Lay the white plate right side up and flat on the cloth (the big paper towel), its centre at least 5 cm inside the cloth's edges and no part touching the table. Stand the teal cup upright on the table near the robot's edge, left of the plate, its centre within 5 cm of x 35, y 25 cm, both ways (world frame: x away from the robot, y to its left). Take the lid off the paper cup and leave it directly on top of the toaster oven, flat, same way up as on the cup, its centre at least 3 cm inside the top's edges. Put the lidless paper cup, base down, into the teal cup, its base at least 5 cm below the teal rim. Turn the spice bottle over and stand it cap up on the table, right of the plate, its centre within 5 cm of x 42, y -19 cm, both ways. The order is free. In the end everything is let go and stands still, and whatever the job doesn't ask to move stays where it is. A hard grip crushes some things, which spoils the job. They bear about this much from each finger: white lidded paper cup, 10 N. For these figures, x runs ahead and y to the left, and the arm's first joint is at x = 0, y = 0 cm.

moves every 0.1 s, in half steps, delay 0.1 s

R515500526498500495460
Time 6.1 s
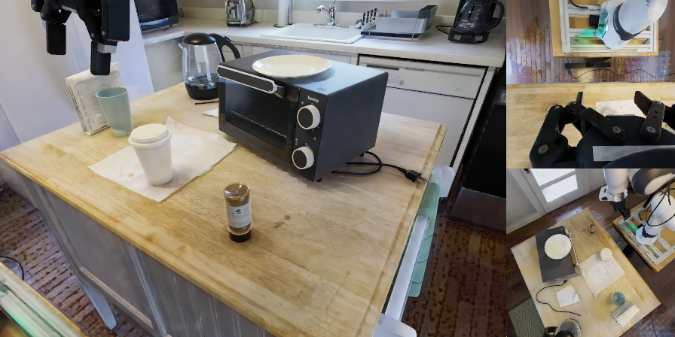C533 R443527349472595487419483557088e364442293

R528500551496500490460
R551496595492498477460
R570494627487498469460
R581490652481498462460
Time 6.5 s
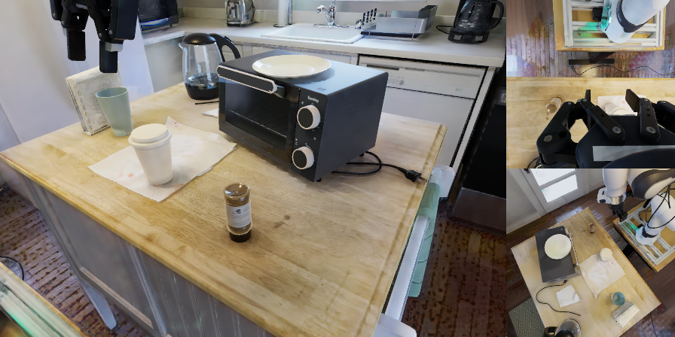C533 R448527358481597486417492556054e367441297

R591488660477498456468
R596486662473498450478
R598486663472500447489
R600486664473500445500
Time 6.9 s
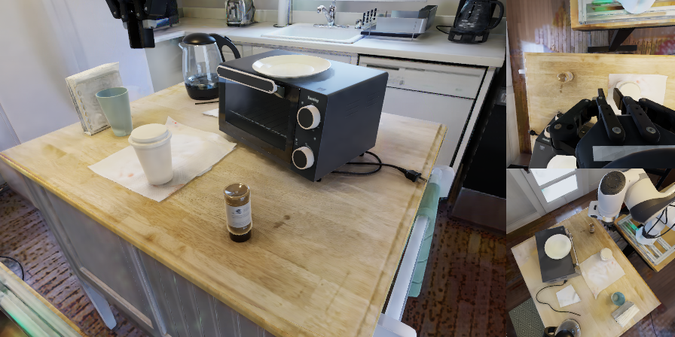C533 R459525381506597475418518553021e376437311

R599486666474500443500
R600488668475498442500
R599492672473498441500
R598500674474500443500
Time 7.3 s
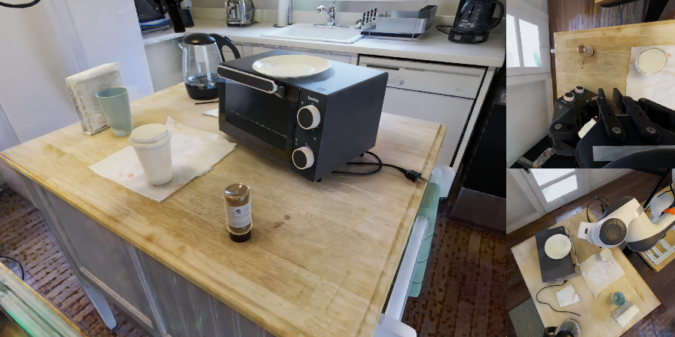C533 R472522405535587464427549547022e386438331

R596508673473502445500
R596526664473502450500
R595542660475504450500
R587566632477504456500
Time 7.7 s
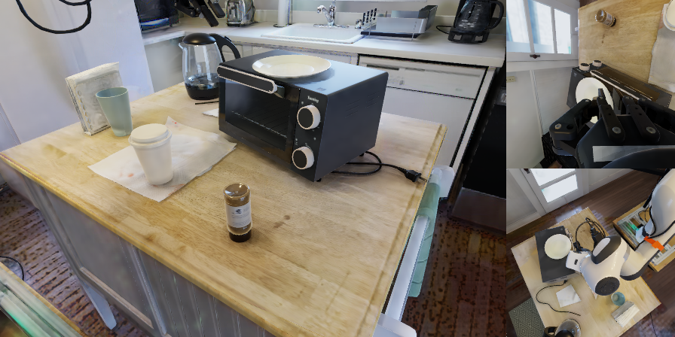C533 R485525429557569456442572538022e397445353

R580582610480506461500
R564586570483506469500
R552580541487506475500
R535548519492504483500
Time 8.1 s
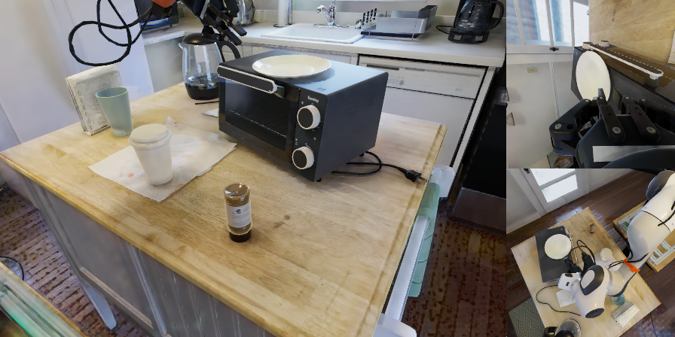C533 R494539441567555451455583532022e404458370

R520516509494504489500
R512492503497502492500
R506482502499502493500
R503484499498502495500
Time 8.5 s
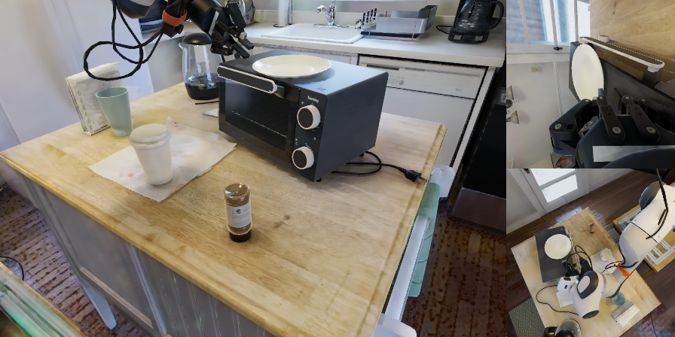C533 R496543443568553450457585531022e406463375

R502488496498502495500
R500492496
R501496498
hold
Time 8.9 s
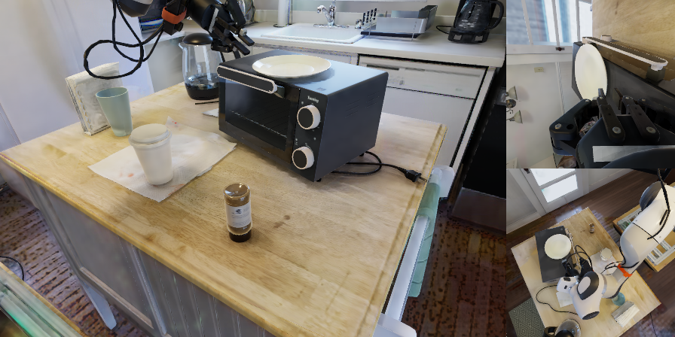C533 R496541443569551449459586531022e405463375

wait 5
R503514499
R503524497
R506530496
R505532498
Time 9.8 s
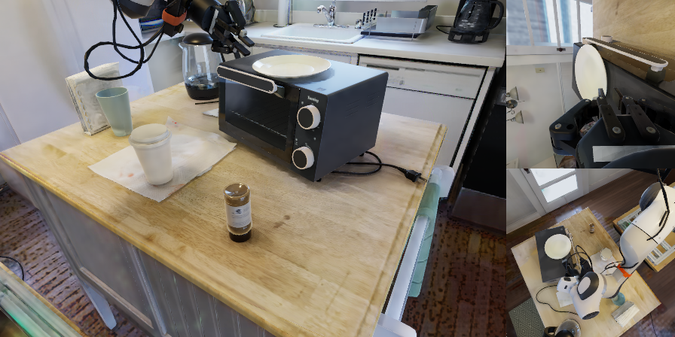C533 R497542442569551448460586531022e405463376

R504530500
R504526502
R508522501
R512518498
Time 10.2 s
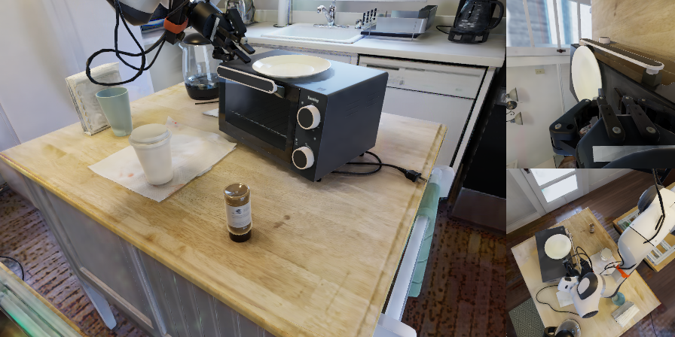C533 R497546441569550447460587530022e406465377

R520514493
R527510488
R530510485
R530510480
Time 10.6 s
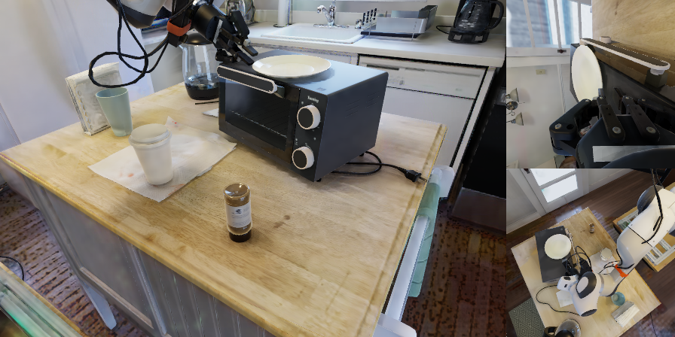C533 R500547440569549447461587530022e407465377

R528508479503496503500
R526506480502496505500
R523502482502494505500
R523500482502494505500
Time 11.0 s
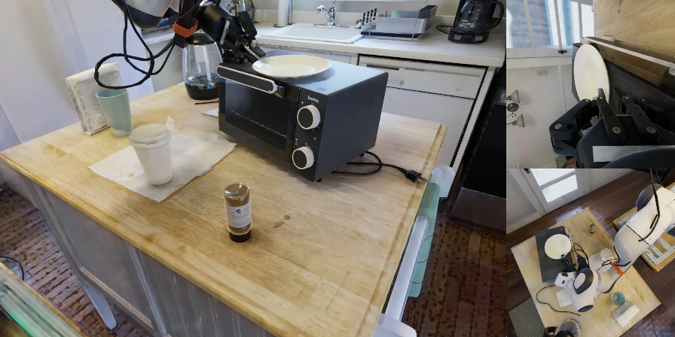C533 R504547437569549446462587531022e408465376

R514500487502494505500
R507500490502494505500
R500502494501492507500
R500502496501492507500
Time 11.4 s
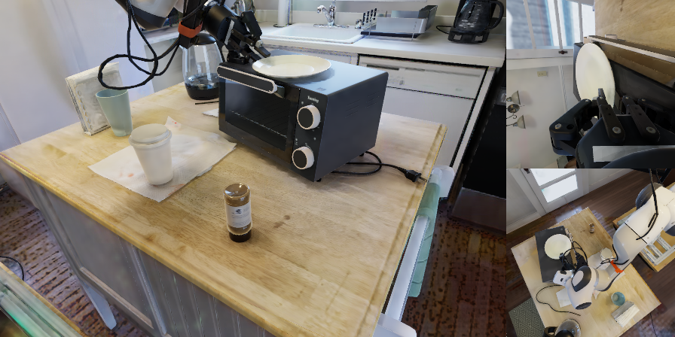C533 R506547436569549446463587531022e409465376

R500500496501492507500
R500500494501492507500
R499500493502494505500
R497500492
